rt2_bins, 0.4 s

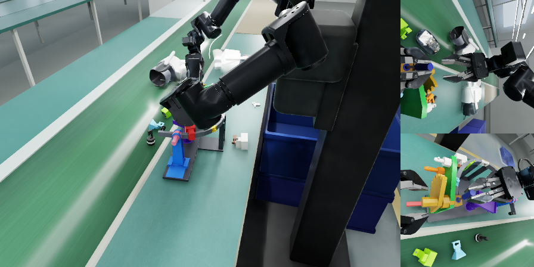R 417 -271 187, -21 67 -71, 97 8 -21, 39. L 396 -166 210, 27 -92 -28, -96 -27 -4, 13. Camera 52 989 788, 21 -79 -57, -97 -26 0

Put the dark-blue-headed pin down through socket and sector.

0 128 128 128 128 128 128 158 128 129 121 129 128 127 254
